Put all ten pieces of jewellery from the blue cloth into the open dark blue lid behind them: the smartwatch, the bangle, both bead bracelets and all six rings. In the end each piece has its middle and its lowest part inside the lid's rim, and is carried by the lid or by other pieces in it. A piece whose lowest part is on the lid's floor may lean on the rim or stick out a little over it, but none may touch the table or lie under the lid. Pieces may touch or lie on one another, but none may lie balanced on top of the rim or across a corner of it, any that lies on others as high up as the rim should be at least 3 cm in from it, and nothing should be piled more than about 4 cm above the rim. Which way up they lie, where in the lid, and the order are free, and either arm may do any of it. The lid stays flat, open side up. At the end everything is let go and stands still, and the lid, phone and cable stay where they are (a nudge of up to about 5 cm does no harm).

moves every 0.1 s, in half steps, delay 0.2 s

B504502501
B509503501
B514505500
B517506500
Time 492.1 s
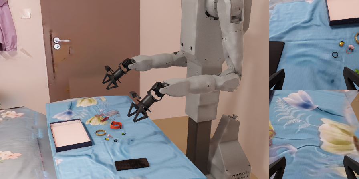C520 R449682770426564478462488592089e592647817 L497681638430564468467511594089e635647696 E500555

B519507500
B519507500
B519508500
B519508500
B519508500
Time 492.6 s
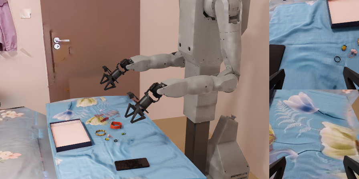C520 R445682767426564478462488592089e588647813 L492681634430564468467511594089e631647693 E500555

B519508500
B519507500
B519507500
B520507500
B520507500
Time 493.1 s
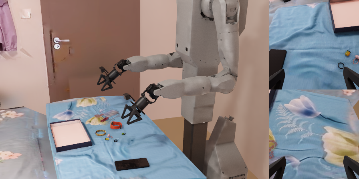C520 R441682763426564478462488592089e584647810 L488681631430564468467511594089e627647690 E500555

B520508500
B519508500
B519508500
B519508500
B519507500
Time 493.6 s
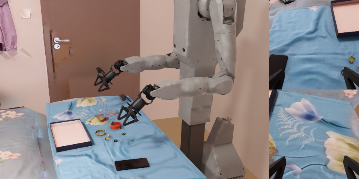C520 R436682759426564478462488592089e579647806 L483681627430564468467511594089e622647686 E500555

B519507500
B519507500
B519508500
B519508500
B520508500
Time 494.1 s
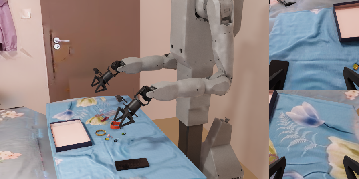C520 R432682755427564478462488592089e574647802 L479681623430564468467511594089e617647682 E500555

B520508500
B520507500
B519507500
B519507500
B519508500
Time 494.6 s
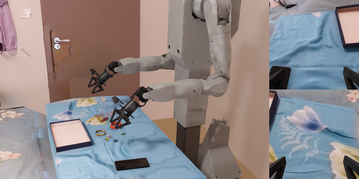C520 R427682751427564478462488592089e570647798 L474681619430564468467511594089e613647678 E500555

B519508500
B519508500
B519508500
B519507500
B519507500
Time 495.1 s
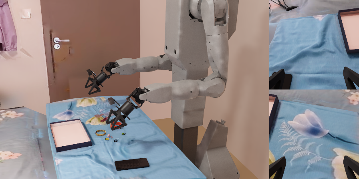C520 R422682747427564478462488592089e565647794 L469681615430564468467511594089e608647674 E500555

B520507500
B520508500
B520508500
B519508500
B519508500
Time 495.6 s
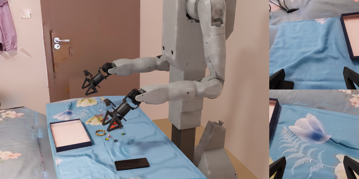C520 R418682743427564478462488592089e560647790 L465681611430564468467511594089e603647670 E500555

B519507500
B519507500
B519507500
B519508500
B519508500
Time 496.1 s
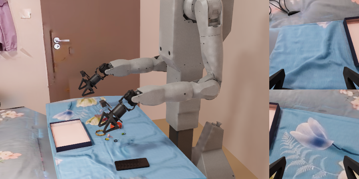C520 R413682739427564478462488592089e556647786 L460681607430564468467511594089e599647666 E500555

B519508500
B520508500
B520507500
B515506500
B510504500
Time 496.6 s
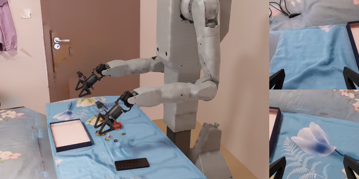C520 R408682735427564478462488592089e551647782 L455681603430564468467511594089e594647662 E500555

B505503500
hold
hold
hold
R500500500499502496481 L500500500503498497460
R502500501499504491481 L500500500507498494460
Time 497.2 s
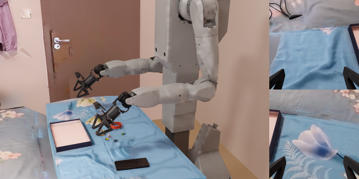C520 R406682733427564478462488592089e549647780 L453681601430564468467511594089e592647660 E500555

R500500500497506484491 L499500504512496490471
R501500498497510478500 L499500504516494487492
R502498494498512471500 L499500508520492482500
R508504496496512469500 L490492509515494488500
R501498492496506482500 L497498509516494487500
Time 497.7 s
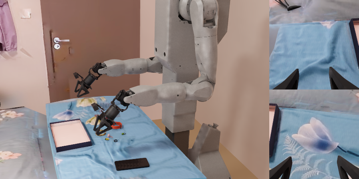C520 R407684735435574482466492594070e546646777 L455683601438573471465507593046e588647660 E500555

R504496501504502478500e381456693 L507504515519496477500e535454264
R509496505507504469500e344446728 L513504516521496467500e531442205
R522508510512502455500e308432745 L525512518520498456500e517430174
R530516524521504444500e281404737 L544522514521498442500e493404165
R546532532527502433500e272386721 L561538526524498430500e470390180
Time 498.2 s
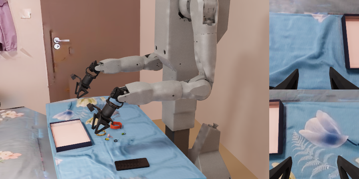C520 R408685730444581481469501595070e538642782 L451684607444580479463498593047e585643652 E500555

R564548540532500424500e270376697 L579556540526500418500e453388204
R581566551537492422500e271366683 L599576549524506411500e439372213
R594576564542484421500e274352664 L615588553521510408500e420344213
R604584576545474425500e279334649 L629592554517518408500e418344246
R607582586546466432500e289320629 L642592550511522410500e421354290
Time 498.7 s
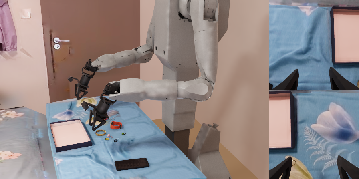C520 R411686721460589480466506594070e518635800 L448685617454588490465493594047e581636626 E500555

R605584596546458444500e309320613 L651596542504528420500e435372327
R608592601542450454500e330330598 L651602542498532431500e448392362
R607596603534444472500e364344597 L639600545493536455500e474412390
R605598602524438486500e392356597 L618590543490538481500e493432414
R596592599510438502500e421370599 L591574542492534505500e514448433
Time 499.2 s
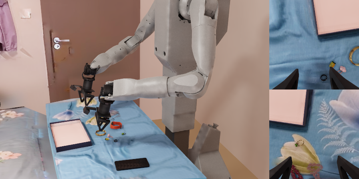C520 R424694716482597484449504586070e497621811 L458695634479598501480495598047e572624604 E500555

R581582592497440514500e448388596 L562556540494530523500e529466451
R565566577489448519500e470412587 L531530531496522528500
R551550557482456521500e491438571 L510516521499514527500
R532528535486474514500e501466545 L505512517500506517500
R511512517493494506500 L510514514500502506500
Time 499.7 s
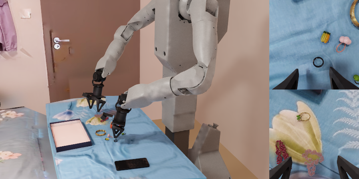C520 R439708724482596477423501564070e487605823 L475710645471596501503500600047e575615594 E500555

R494498493 L510512508
R495496485 L503506503
R499502496 L501504498
R501502496
hold
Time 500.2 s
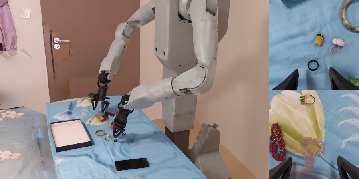C520 R442711729480594472419500558070e488601828 L474711647466594502505499600047e577615593 E500555

hold
R501510498500496500500 L503510499
R499520497500492500500 L500520500
R495526496500492500500 L502528501
R496528499502494501500 L501532503
R499528497502494501500 L501530504
R499522497 L501522504
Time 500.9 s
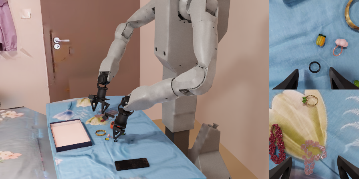C520 R442714728481594471416500555070e487602827 L474714646465594501505500600047e577616594 E500555

R497520497500494500500 L499520504
R496522499500492500500 L499522502
R496520501 L501522503
R496516499 L501518503
R501514498 L501516504
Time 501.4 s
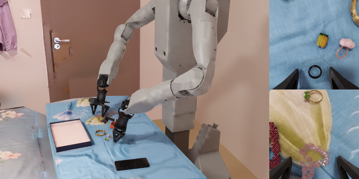C520 R442719728483594471414500550070e486603824 L474718646465594501505500600047e576617596 E500555

R501510498 L501514504
R499506497 L501510504
R499502497 L498506506
L498502506
R501502498 L499500504
L499502504
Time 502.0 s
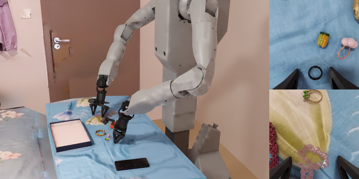C520 R441719727483594470413500550070e486603824 L475719646465594501505500600047e576617596 E500555

R500508500 L501504504
R502512501 L499504502
R502514501 L499504504
R500500500 L500500500
R500500500
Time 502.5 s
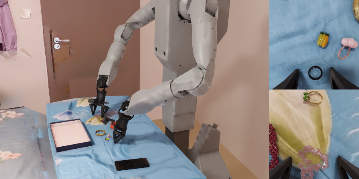C520 R441719727483594470413500550070e486604823 L475719646465594501505500600047e576617596 E500555

hold
R503506503
R501504503
R501504503
R501504503
R501504503
R500504500 L500504500
R500504500 L500504500
R499504502
R499504502
R500504500
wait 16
R500504500498500499495 L500502500498500499495
R500504500500500500495 L500504500498500499495
R500502500500500500492 L501504498500500500492
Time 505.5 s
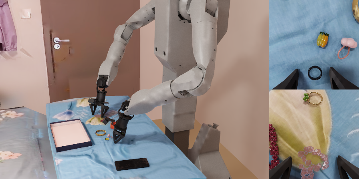C520 R441719727483594470413500550070e486604823 L475719646465594502505500600047e576617596 E500555

R500502500500500500492 L501504498500500500492
R500504500500500500492 L501502498498500499492
R500504500500500500492 L500504500500500500492
R500504500500500500492 L500504500500500500492
R500502500500500500492 L501504498500500500492
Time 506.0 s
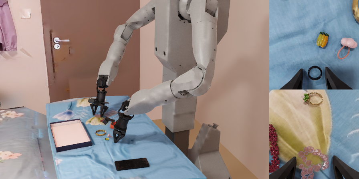C520 R441719727483594470413500550055e486604823 L475719646465594502505500600033e576617596 E500555

R500502500500500500492 L500502500500500500492
R500504500500500500492 L500502500500500500492
R500504500500500500492 L500504500500500500492
R500504500500500500495 L500504500500500500492
R500502500500500500495 L500504500500500500495
